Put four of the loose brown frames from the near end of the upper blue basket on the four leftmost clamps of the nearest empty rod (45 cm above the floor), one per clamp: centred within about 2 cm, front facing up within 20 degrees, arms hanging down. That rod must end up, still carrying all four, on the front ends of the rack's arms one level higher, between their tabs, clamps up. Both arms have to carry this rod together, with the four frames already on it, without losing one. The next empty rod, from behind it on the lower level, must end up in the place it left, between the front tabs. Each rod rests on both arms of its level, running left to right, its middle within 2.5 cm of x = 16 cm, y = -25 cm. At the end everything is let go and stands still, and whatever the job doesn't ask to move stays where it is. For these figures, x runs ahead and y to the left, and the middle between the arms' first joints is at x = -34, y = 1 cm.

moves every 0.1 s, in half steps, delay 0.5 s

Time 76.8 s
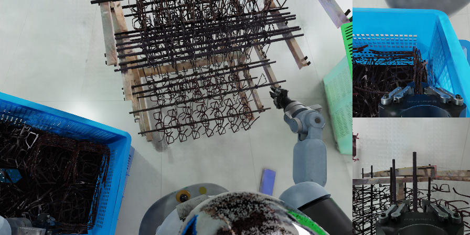C569 R609727372491557582516582445025e604696224 L392718224505600500492500400013e399579163

L499518502
L499516504
L500514506
L502510509
L499508510
L499508510
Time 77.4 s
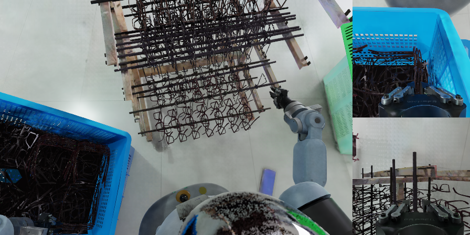C569 R609727372491557582516582445025e604696224 L393722224505600500492500400013e398581164

L500510508
L501510504
L499506502
hold
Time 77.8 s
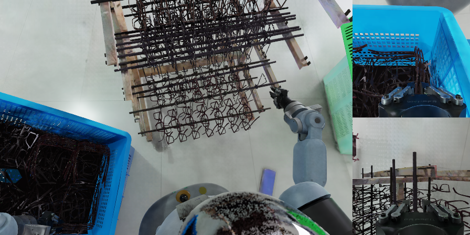C569 R609727372491557582516582445025e604696224 L393724225505600500492500400013e396584165

hold
hold
L498498501500500500487
L498500499500498500487
